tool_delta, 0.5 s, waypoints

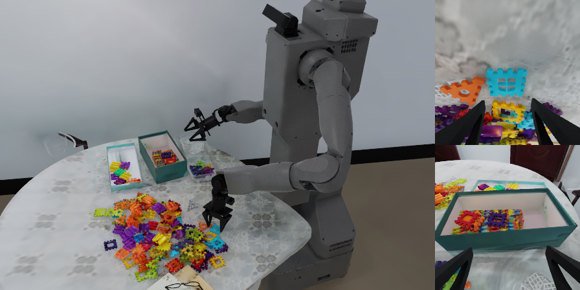R -140 1168 1801, -88 37 -31, -33 0 94, 89. L -9 1277 1276, -12 97 -21, 85 0 -52, 57. Camera 1309, 0 56 83, 100 0 0

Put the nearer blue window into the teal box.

L507501519499500499501
